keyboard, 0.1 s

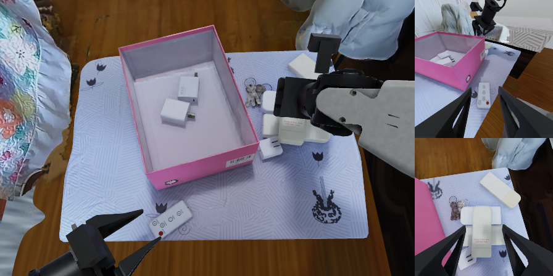R 177 469 284, 9 84 54, 99 -1 -14, 70. L -105 460 43, 75 35 55, 59 0 -80, 50. Base. Camera 551, -1 92 40, 100 1 0

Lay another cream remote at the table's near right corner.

R> d1 s4 e1 L> z2
